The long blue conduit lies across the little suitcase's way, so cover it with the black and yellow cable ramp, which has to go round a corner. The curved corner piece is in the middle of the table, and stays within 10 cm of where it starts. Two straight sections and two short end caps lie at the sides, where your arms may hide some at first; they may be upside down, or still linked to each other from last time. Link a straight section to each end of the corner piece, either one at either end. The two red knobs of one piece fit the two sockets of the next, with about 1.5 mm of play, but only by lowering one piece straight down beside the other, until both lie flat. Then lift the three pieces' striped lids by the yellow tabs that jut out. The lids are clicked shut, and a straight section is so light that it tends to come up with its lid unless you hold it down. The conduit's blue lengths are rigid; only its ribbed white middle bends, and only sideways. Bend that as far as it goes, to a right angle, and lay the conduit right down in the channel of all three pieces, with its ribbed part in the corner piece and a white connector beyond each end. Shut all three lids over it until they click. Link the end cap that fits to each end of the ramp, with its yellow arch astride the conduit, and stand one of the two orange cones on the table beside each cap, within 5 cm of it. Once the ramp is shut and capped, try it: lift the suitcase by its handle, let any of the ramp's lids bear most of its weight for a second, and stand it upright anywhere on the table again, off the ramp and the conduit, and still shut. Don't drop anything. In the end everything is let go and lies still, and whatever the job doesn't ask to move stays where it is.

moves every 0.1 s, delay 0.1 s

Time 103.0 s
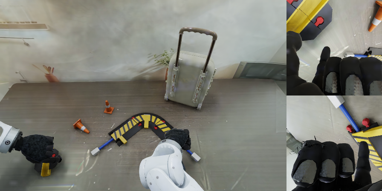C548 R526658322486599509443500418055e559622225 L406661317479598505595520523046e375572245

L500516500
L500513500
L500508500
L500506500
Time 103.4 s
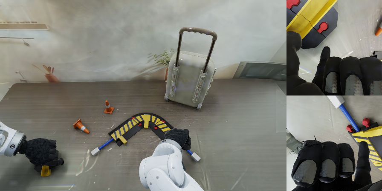C548 R526658322486599509443500418055e559622225 L406666317479598505595520523046e376576246

L500507500
L501508500
L501508500
L501505500
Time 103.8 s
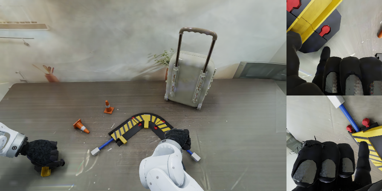C548 R526658322486599509443500418055e559622225 L406669317479598505595520523046e377577247

L501504500
L501505500
L501504500499501500460
L501501500499501500460
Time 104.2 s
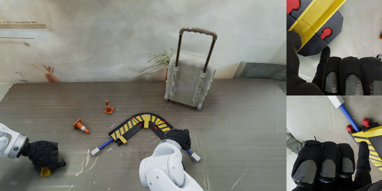C548 R526658322486599509443500418055e559622225 L406670317479598504595520523027e378578248

L501500500500500500476
L501500499500500500476
L501500499500500500476
hold
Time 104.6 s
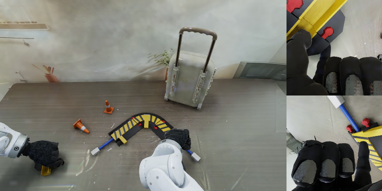C548 R526658322486599509443500418055e559622225 L406670317479598504595520522027e378578248

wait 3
L500498500
L500495500
L500492500
L500491500
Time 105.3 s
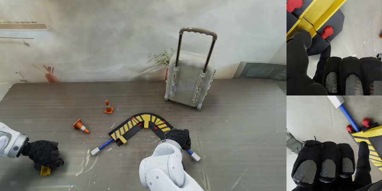C548 R526658322486599509443500418055e559622225 L406668317479598504595520523027e377577247

L500490500
L500490500
L500484501
L500478501
